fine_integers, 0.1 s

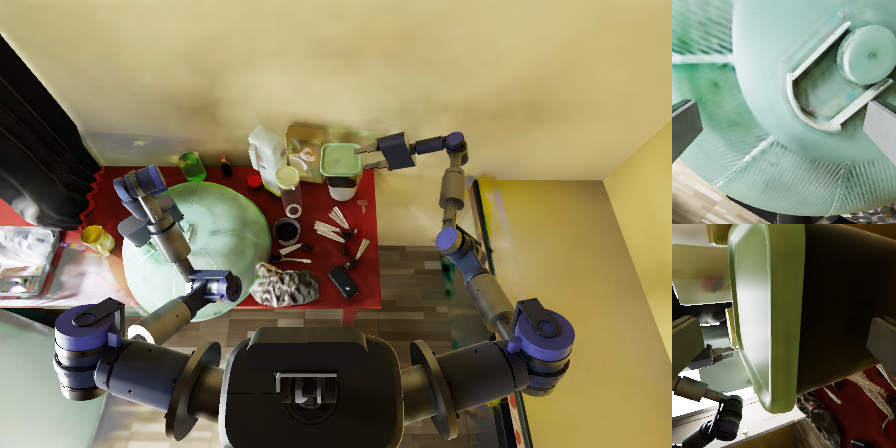R 714 -138 248, 6 91 -42, 1 -42 -91, 90. L 423 486 222, 4 3 -100, 66 -75 1, 90. Camera -92 -32 1332, 46 -1 -89, 0 -100 1
71361,-13825,24834,-20028,303,-696,8991,42283,48556,22222,-29281,-10963,-820,8967

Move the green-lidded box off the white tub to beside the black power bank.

71361,-13825,24834,-20028,303,-696,8305,42305,48570,22228,-29281,-10965,-838,8967
